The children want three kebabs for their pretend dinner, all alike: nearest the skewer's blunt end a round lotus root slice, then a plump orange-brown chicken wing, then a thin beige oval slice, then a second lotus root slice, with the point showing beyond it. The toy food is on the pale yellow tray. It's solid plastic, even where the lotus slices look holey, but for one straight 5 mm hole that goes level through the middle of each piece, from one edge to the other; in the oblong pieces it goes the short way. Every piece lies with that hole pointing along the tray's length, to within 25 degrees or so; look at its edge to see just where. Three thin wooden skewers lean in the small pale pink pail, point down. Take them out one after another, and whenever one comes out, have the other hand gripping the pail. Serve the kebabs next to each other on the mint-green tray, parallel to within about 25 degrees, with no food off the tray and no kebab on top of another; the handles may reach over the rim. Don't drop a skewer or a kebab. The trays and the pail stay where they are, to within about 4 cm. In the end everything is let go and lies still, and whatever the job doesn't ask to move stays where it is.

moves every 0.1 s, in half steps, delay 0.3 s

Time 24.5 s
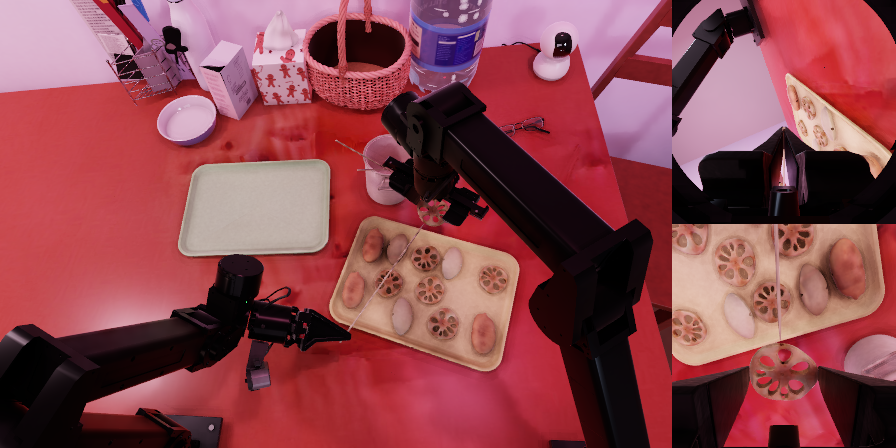C560 R524663349508599508424501565056 L488669300594531487525409466001

R498492498
R498492498
R498494500
R498496500
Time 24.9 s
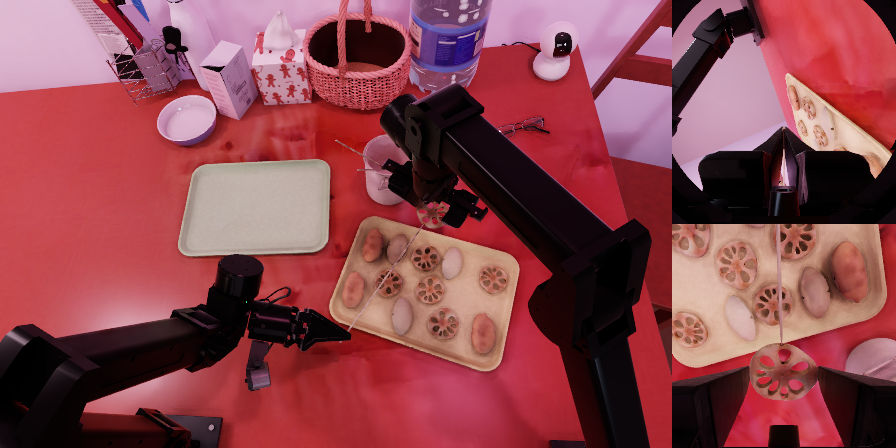C560 R524663348508599507424502564056 L488669300594531487525409466001

R498496498
R498498498
hold
R498500498
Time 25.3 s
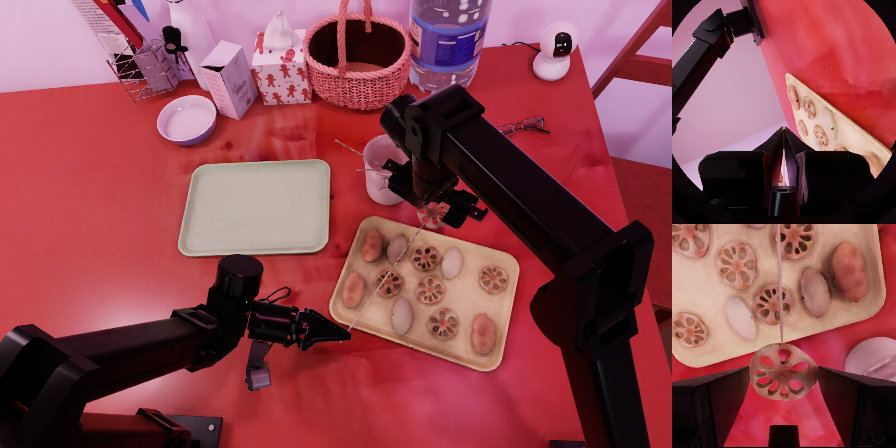C560 R524663348509599508424501565056 L488669300594531487525409466001

R496500496
R493500493
R489500489
R485502485
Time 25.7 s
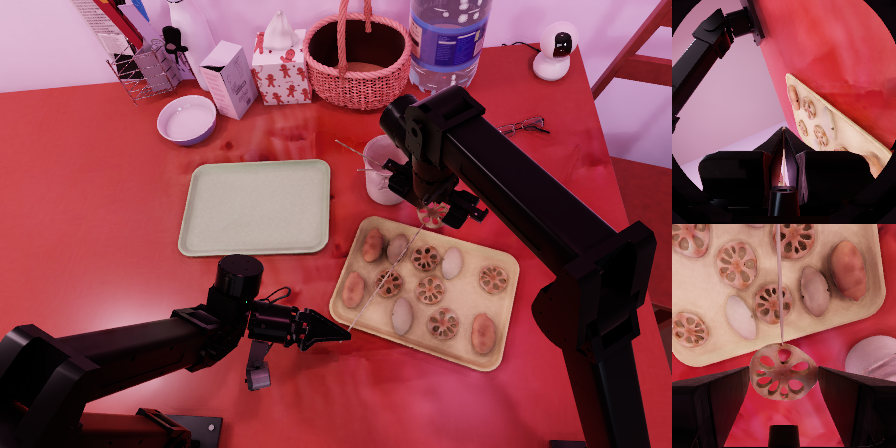C560 R524663348509599509424501565056 L488669300594531487525409466001

R485502487
R487502489497498506500
R485502489497498506500
R485502489497498506500
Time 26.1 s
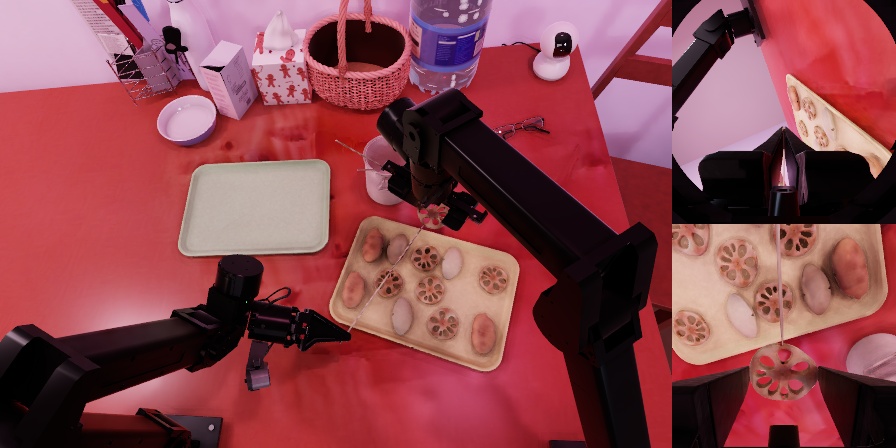C560 R524663348511599511424501565056 L488669300594530486524409466001

R487502489495498507500
R487502489495498507500
R487502489495498507500
R487502489494498505500
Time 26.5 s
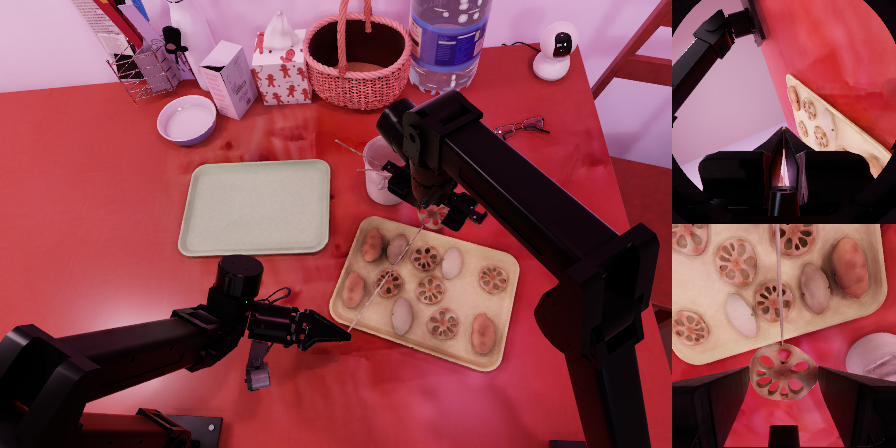C560 R524663348511599511424501566056 L488669300594530486525409467001

R489502491496498504500
R489502491 L500502504
R491502493 L502500504
R491500493 L502500504
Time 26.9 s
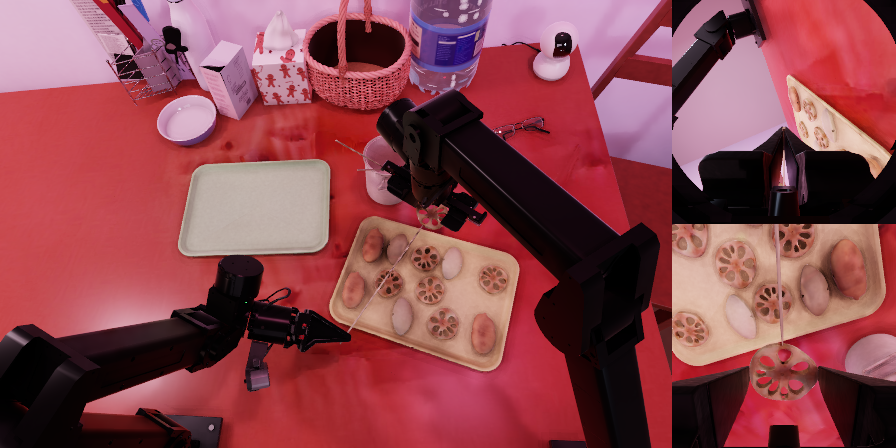C560 R523663348510599511424500566056 L488669300594530486524409467001

R491500493 L501500506
R491500493 L501500506
R493500493 L501500506
R498500502 L501500506
R505498512 L501500506
R512500519 L503500506
R538502539505502490500 L499500494
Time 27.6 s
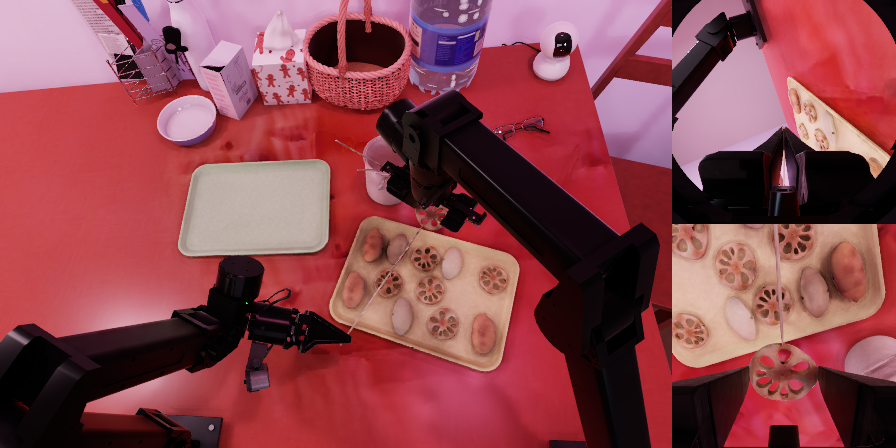C560 R523663347510599511424500565056 L488669299594530485524409467001

R544502538507504487500 L499500492
R539500529509504487500 L499498492
R532502521509504487500 L499498492
R530502521509504487500 L499500494
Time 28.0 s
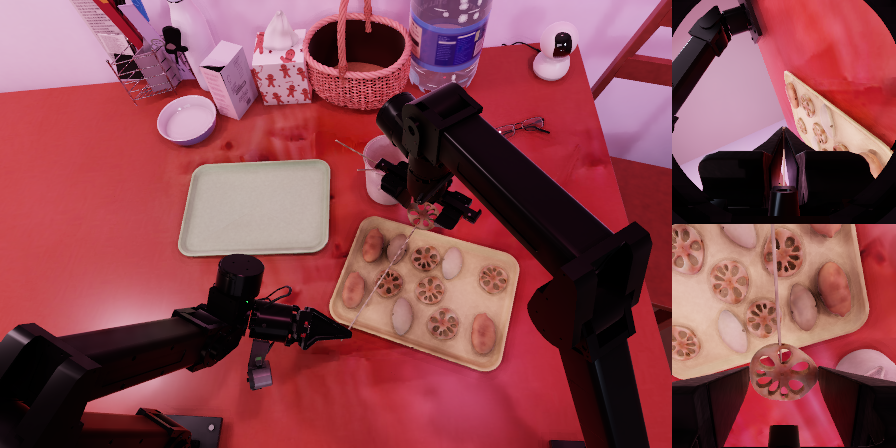C560 R520662348502600506423498564056 L488669301594531488526410465001

R530498523509504487500
R530498523509504487500
R528500522509502487500
R519502514505502490500
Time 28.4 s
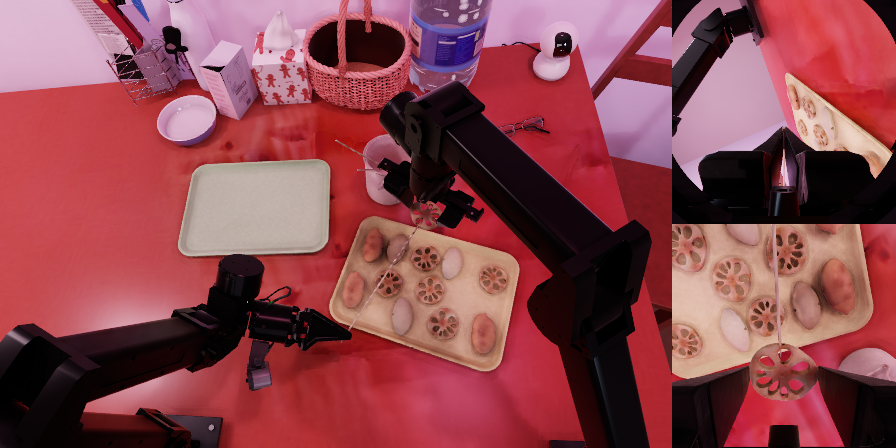C560 R521662348502600505423499564056 L488669301594531487525409466001

R511502507503502494500
R506502503
R504500502
R502498502
